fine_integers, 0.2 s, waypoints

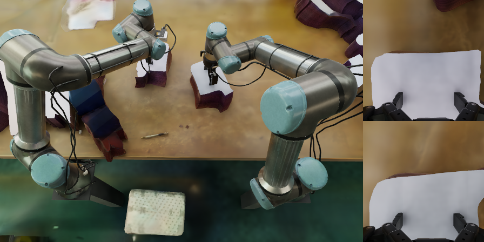R 495 -133 100, 1 1 -100, -97 -24 -1, 88. L 618 151 99, 2 0 -100, -99 11 -2, 88. Camera -194 -20 1095, 41 2 -91, 1 -100 -1
49465,-13321,9956,-24663,19222,-70,8760,61824,15056,9948,-20873,23338,-248,8760

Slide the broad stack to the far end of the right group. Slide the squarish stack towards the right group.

50266,-15971,9759,-24801,19169,-59,8713,61031,13656,9648,-20736,23501,-185,8760
